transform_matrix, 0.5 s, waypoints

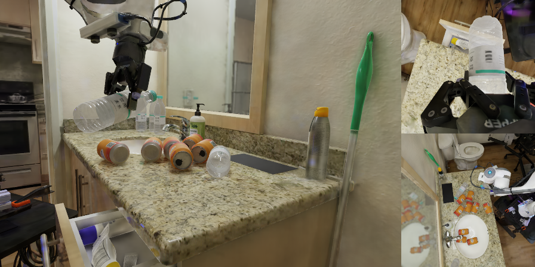R 170 -448 180, -32 -6 -95, 23 96 -14, 63. Camera -294 -838 211, 92 38 -15, 38 -92 3
matrix: -0.920 0.228 -0.318 0.170 0.259 0.964 -0.060 -0.448 0.293 -0.137 -0.946 0.180; gripper: 0.063

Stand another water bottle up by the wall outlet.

matrix: -0.937 0.198 -0.287 0.181 0.221 0.974 -0.050 -0.451 0.269 -0.110 -0.957 0.188; gripper: 0.023
